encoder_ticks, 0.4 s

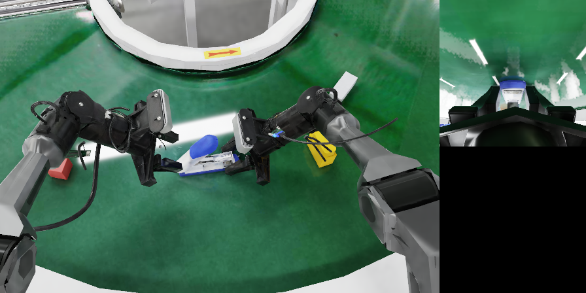R joints 10 139 -102 54 65 -109, 440 -51 15, -5 72 -69, -100 -7 0, 34. L joints -13 125 -97 -45 63 92, 427 60 91, 5 -65 -76, 100 6 1, 49. Camera 35 6 829, 47 -4 -88, -9 -100 0
2160,3635,887,2664,2784,805,34,1895,3470,941,1533,2768,3100,49

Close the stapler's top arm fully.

2155,3634,888,2660,2783,805,0,1895,3461,930,1520,2782,3084,50
